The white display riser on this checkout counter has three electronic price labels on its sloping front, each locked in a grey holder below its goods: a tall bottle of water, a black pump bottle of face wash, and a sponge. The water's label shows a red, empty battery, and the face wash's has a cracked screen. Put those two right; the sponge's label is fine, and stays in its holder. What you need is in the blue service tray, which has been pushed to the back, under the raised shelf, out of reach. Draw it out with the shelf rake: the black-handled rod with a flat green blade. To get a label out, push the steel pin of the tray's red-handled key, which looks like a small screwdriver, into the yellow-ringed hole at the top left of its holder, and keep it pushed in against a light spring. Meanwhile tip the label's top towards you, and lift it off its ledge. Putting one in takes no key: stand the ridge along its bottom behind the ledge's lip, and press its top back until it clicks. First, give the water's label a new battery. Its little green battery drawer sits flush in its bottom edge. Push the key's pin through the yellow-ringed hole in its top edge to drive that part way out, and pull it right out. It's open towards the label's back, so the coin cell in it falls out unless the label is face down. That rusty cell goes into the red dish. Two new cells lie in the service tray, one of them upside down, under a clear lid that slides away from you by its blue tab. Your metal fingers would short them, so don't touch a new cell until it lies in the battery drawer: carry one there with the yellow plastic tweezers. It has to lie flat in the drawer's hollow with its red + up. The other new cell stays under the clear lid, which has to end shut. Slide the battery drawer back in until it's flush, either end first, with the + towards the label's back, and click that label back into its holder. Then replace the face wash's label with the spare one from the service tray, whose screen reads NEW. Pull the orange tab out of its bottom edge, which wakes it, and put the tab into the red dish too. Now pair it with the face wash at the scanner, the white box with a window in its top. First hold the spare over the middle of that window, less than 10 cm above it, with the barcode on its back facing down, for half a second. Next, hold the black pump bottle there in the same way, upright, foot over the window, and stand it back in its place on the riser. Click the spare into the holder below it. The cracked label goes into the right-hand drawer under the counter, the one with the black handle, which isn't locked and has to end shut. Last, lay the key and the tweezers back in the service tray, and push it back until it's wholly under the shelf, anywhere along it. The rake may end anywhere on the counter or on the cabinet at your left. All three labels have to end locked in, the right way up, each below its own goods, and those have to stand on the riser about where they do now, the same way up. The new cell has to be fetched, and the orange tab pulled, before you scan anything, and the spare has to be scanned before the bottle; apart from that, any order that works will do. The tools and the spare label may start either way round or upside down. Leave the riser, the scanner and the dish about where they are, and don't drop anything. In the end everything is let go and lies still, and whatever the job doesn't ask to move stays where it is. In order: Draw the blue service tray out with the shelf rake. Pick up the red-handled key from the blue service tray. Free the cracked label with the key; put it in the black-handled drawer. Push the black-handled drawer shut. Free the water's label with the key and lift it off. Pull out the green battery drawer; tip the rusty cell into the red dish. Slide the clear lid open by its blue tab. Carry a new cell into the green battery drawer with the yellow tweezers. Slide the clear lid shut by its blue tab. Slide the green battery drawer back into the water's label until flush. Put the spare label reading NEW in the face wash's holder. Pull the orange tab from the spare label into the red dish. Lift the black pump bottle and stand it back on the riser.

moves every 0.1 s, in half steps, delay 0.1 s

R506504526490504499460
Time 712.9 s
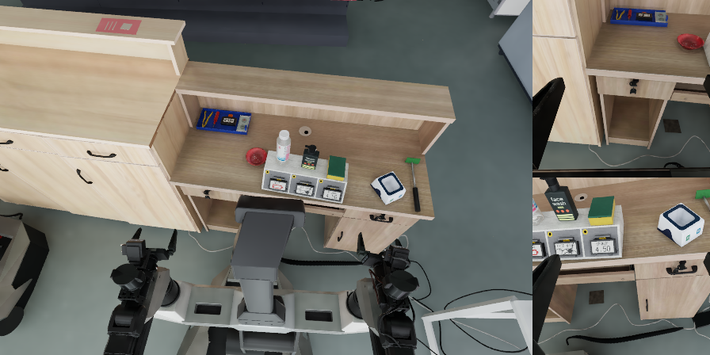C559 R579703320512520597598511485105 L413706329505513599600497496105

R512508551482506497460
R529524566472510500460
R540536567466512503472
R543540565464508505484
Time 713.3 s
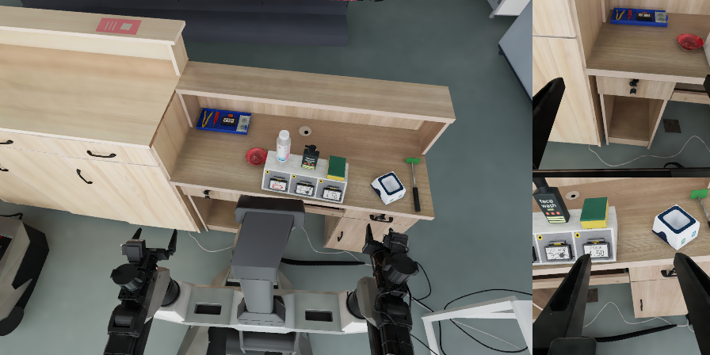C559 R581703331512529595599508485050 L413706329505513599600497496105

R565542559466518505494
R557540558470510506500
R553542556471506508500
R558542551473506508500
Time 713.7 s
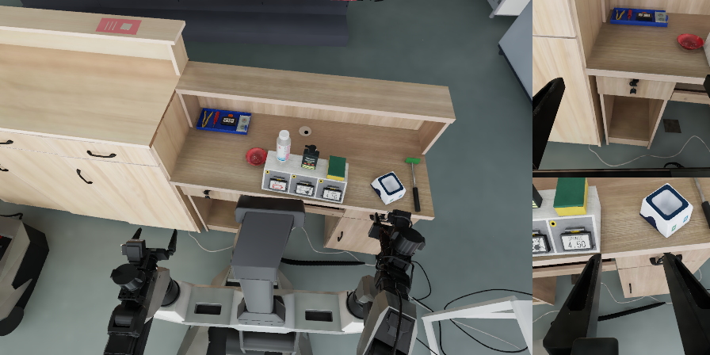C559 R592709341519545587597505476044 L413706329505513599600497496105

R558544549473502508500
R560546547473504510500
R560544547475504510500
R558546545477500508500
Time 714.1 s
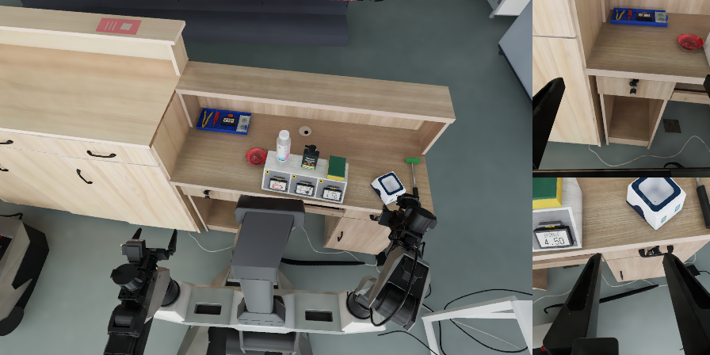C559 R602714350518558579597505474044 L413706329505513599600497496105

R558546545479500508500
R558546543479500510500
R558546543481498508500
R558546543481500508500
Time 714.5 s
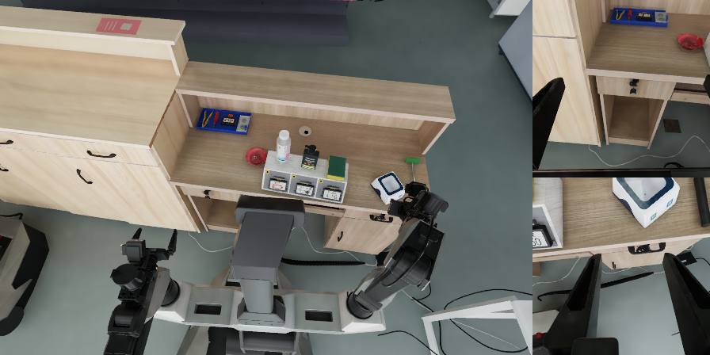C559 R613721359515568572597504476044 L413706329505513599600497496105

R558550543483500507500
R556548544483498507500
R556550542483498507500
R556548542484498505500
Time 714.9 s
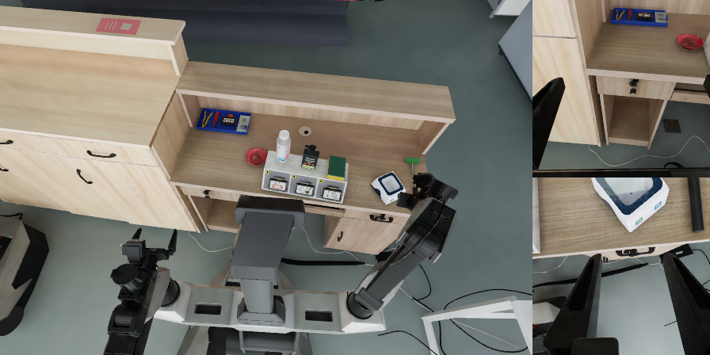C559 R624727367512575565597504477044 L413706329505513599600497496105

R556550542484498505500
R556552542484498505500
R536538527488500505500
R534540525490500505500
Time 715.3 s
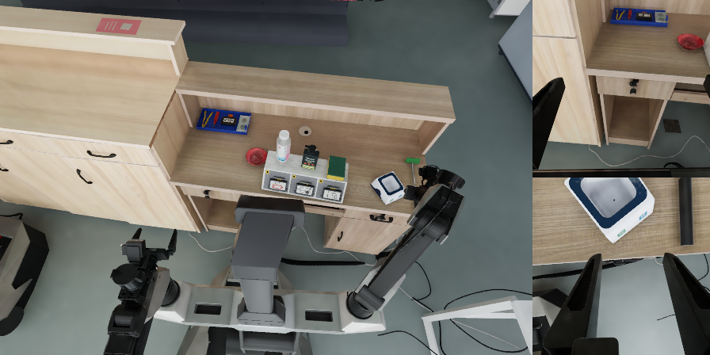C559 R633734374509580559598504478044 L413706329505513599600497496105

R541542533488498503500
R554546544488498503500
R552554542486498503500
R551558540486498503500
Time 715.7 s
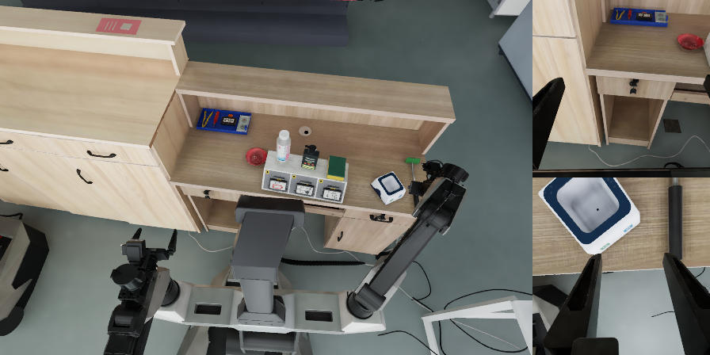C559 R642740381508584554598503480044 L413706329505513599600497496105

R551558540486498503500
R549562540486498503500
R545562540488498501500
R537562535490498501500
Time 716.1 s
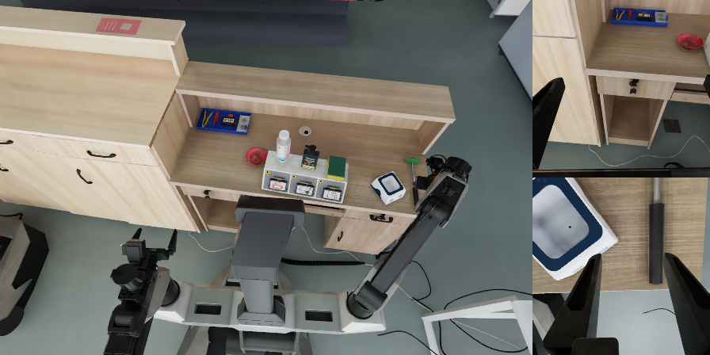C559 R651747389507588548598502482044 L413706329505513599600497496105

R524550526492498503500
R517546517492500501500
R515540513492500501500
R511536511494500500500
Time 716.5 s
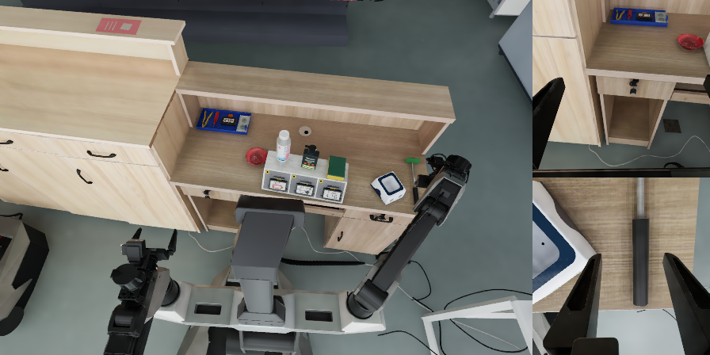C559 R657754392507590544598501482044 L413706329505513599600497496105

R509532511
R505528508496500500500
R505522508494498500500
R503520508
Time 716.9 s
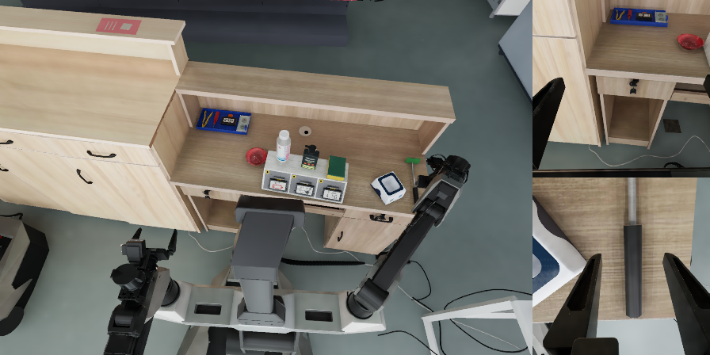C559 R659758394508591542598500482044 L413706329505513599600497496105

R505522510
R503524508
R500518506
R496514502
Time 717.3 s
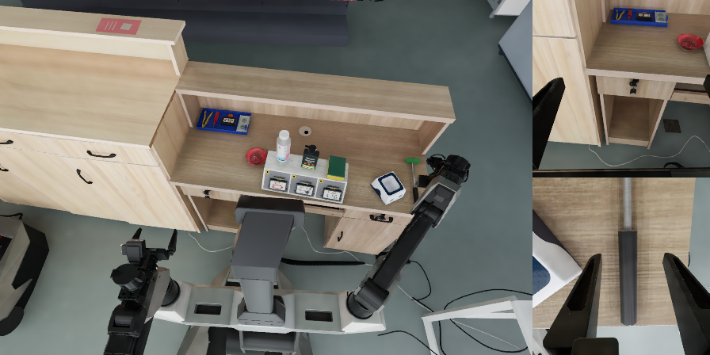C559 R660760395508591542598500482044 L413706329505513599600497496105

R494508500
R494504502
R496502504
R496500504
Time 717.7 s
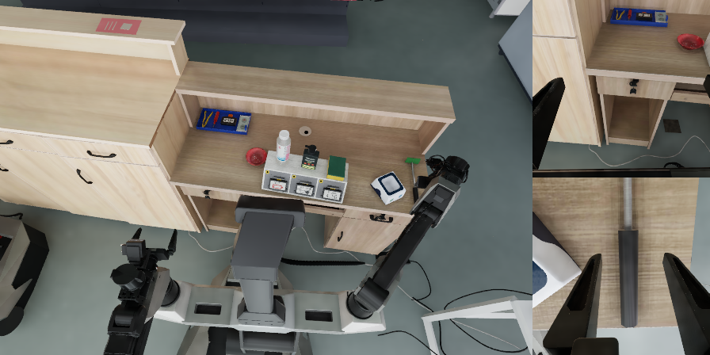C559 R660760395508591541598500482044 L413706329505513599600497496105

R496504500
R496504500
hold
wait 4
R502522496502502500500 L505496510496504494460
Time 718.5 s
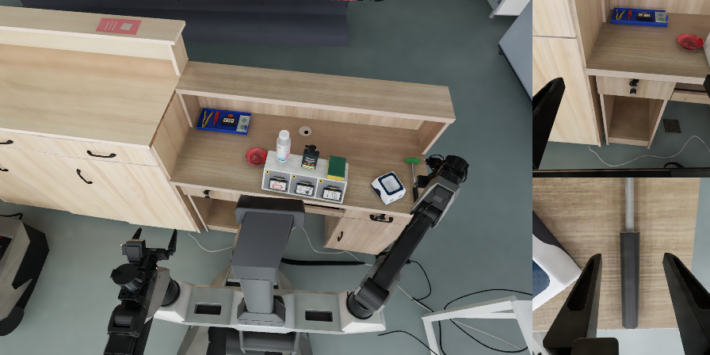C559 R660761395507591541598500483044 L413706329505513599600497496105

R501542492506502500500 L510494519493506491460
R497554488506500502500 L518494527489512489460
R497550490 L523496530487512487477
R502534504 L531494536485516485489
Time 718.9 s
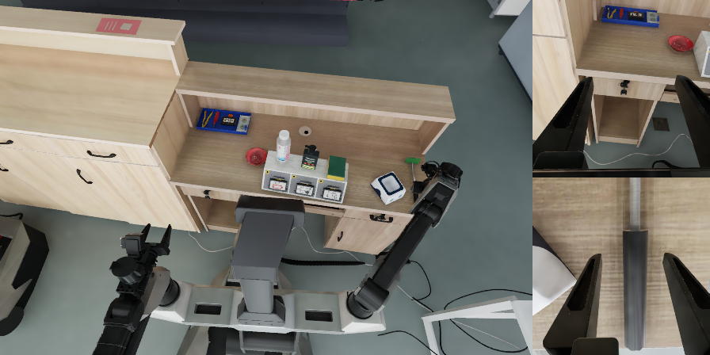C559 R659771394507590543599500483044 L416704333512517598599489490053

R503530512 L529492540485512485500
R503522508500500498460 L534492543483512483500
R500512502500500500460 L538492543485510483500
R498500502502500500470 L554492542485516483500
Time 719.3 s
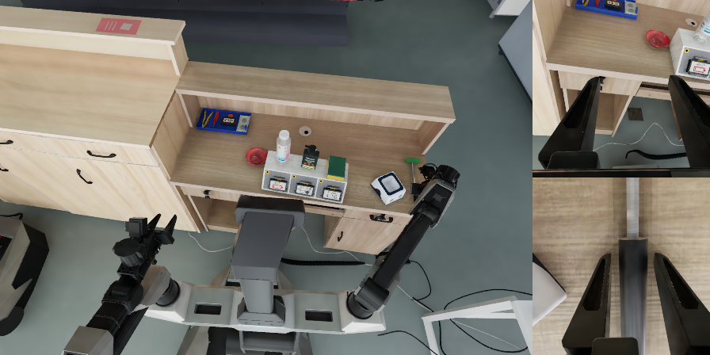C559 R660775395508590544598500483019 L420702342518524595596476488051

R500498502502500500481 L571494536486524481500
R500498502502500500481 L562494541486516481500
R500498502500500500481 L557496539486514481500
R500468502 L559494539487512483500
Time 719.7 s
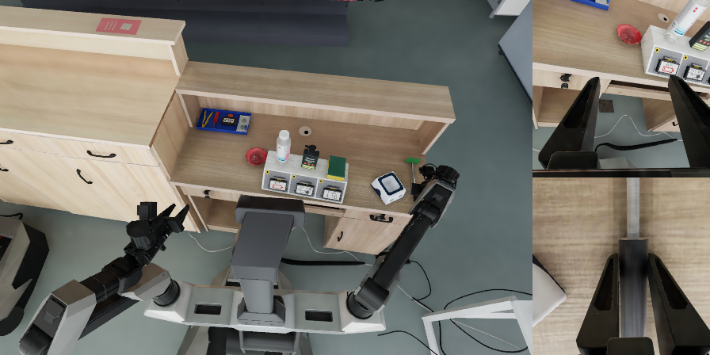C559 R660775395508589544598500483019 L433700349534529589589461478051

R500438502502500502490 L561494537487510483500
R502442504 L542496523491508489500
R489432509510502503490 L534498519493506491500
R464436505511502513490 L538496521493506489500
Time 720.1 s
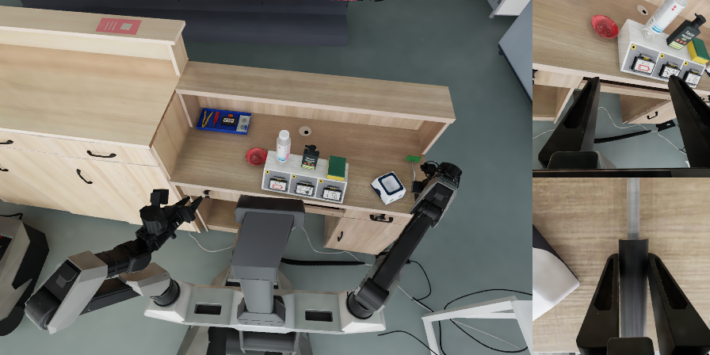C559 R658768395505589544598504482019 L441699354541531586584451477051

R452430502511502517490 L546496524491508487500
R450424506513502517490 L548496524491506487500
R445426509513500517490 L548496524493506487500
R443432509513500517490 L548498522493506487500
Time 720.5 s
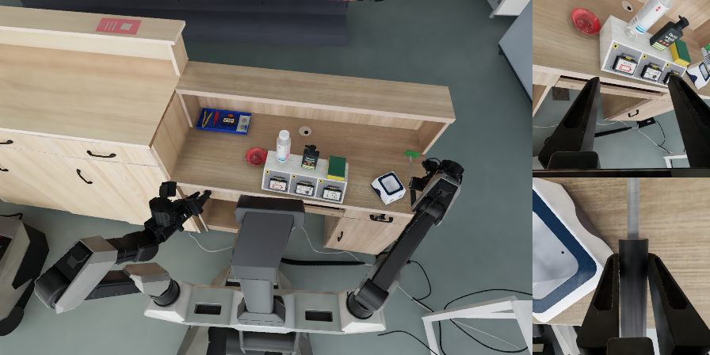C559 R647758395493586550596519480020 L450699359547531582578442477051

R441436509513500517490 L548498522491506487500
R437440509513500517490 L550498522493508487500
R437442511511500517490 L550496524493506485500
R433444512511500517490 L550500522491506485500
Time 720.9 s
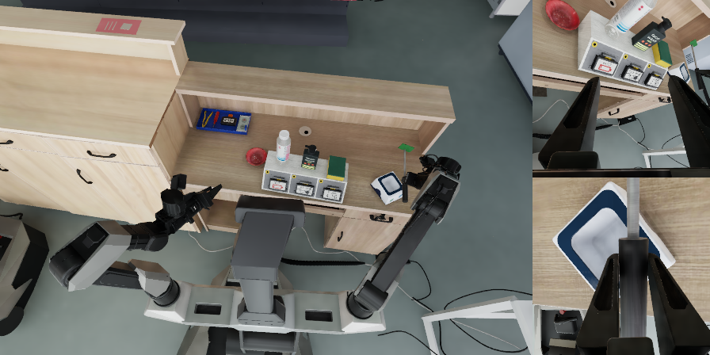C559 R635750396482581556592534481020 L458698363553531579571433479051

R433446514512500519490 L552498522493506487500
R431450512512498519490 L550498522493506487500
R433452512512498519490 L550498522493506487500
R429454510510498519490 L552498522493506485500
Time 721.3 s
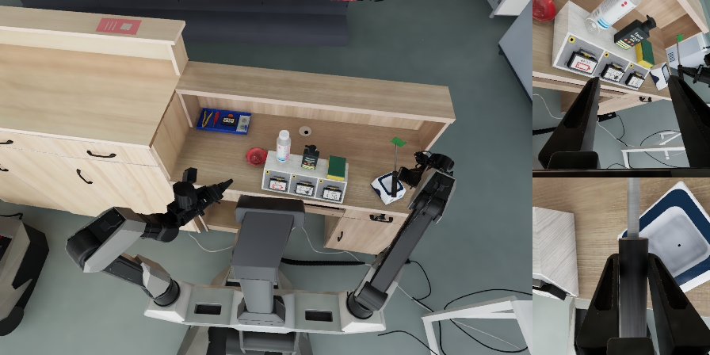C559 R622743398470574561585549482020 L467698367559530575563425480051

R429454510510498519490 L552500520493506485500
R429454510510496519490 L552502520493506487500
R427456510510496519490 L552500522493506487500
R429458510508496519490 L552498522493506487500
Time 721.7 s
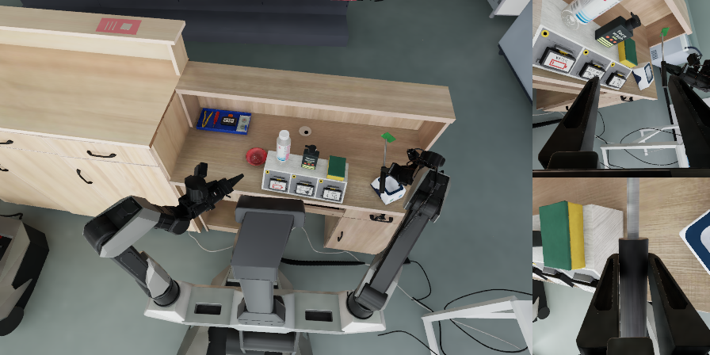C559 R609736399460566564577562485020 L477698371564527572555418483051

R426458506508494521490 L550500522493504485500
R426458506508494521490 L552500520493504485500
R428460504508494519490 L552502520493506487500
R426460504506494520490 L552500520493506487500
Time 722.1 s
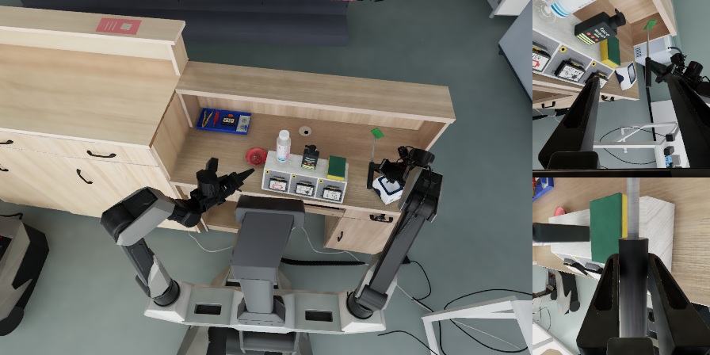C559 R595730401448556564566574488020 L486698375568525569546412486051

R424458502506492522490 L552498522495504484500
R424458502506492522490 L552500520495506484500
R426460502504492522490 L552502520495506484500
R426460500504490522490 L552500522493504485500
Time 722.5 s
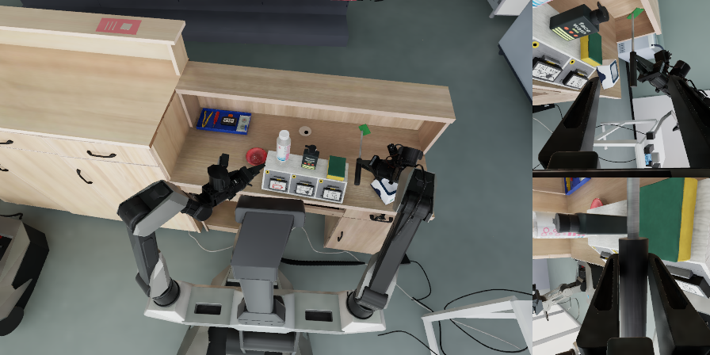C559 R581724401438547563553584490020 L495698380573520566536407489051

R426462500506490520490 L552500520495506484500
R426462500504490520490 L552500520495506484500
R424460498504490522490 L550504520495504486500
R426460498504490522490 L552502520495506486500
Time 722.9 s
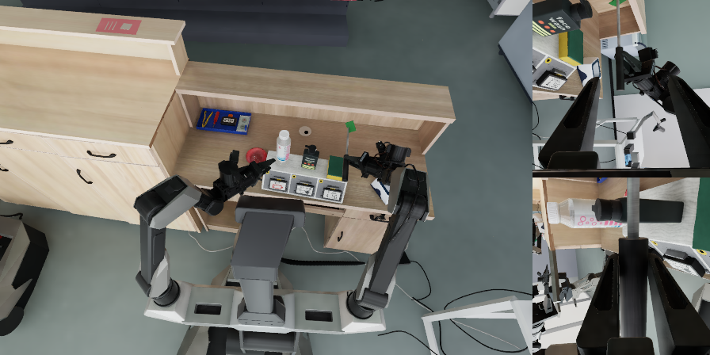C559 R568718402428536560539592493020 L504698384576515563525404492051

R426460500504490520490 L552500518495506484500
R426460502504490522490 L550500520495506482500
R426460502504490522490 L550502518495506484500
R428460502504490520490 L548504518495506486500
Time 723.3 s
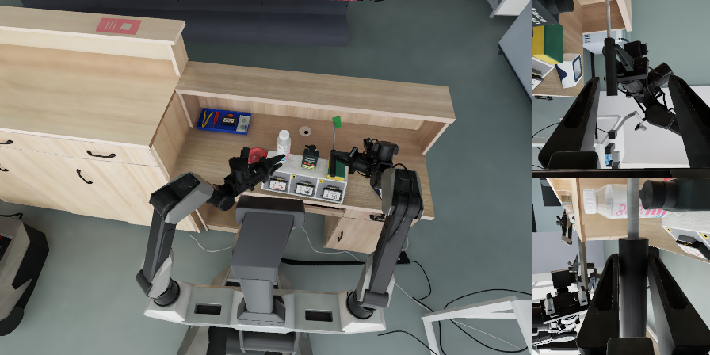C559 R554712402421523556525597495020 L513698388579509560514401496051

R434462505506492520490 L543502517497506486500
R442466505505494518490 L537502513497504486500
R456480504503494512490 L529502510497502490500
R466484501503496510490 L525502506499504492500
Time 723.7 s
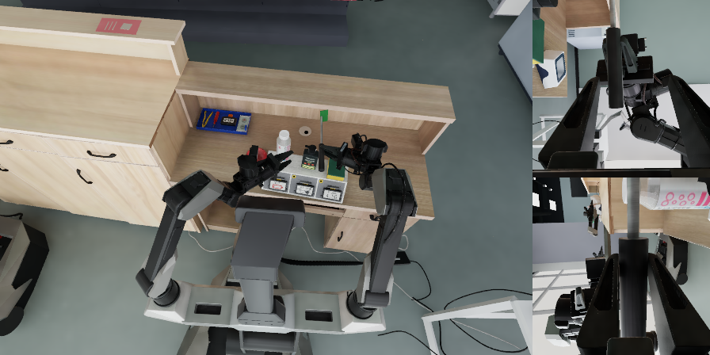C559 R544705403416512553513599497020 L520698391581504558506400498051

R472482502503496510490 L522500504499504492500
R474482500503496508490 L520502504498504494500
R478486500502498506490 L518502503
R482486501504498506490 L514498503500502496500
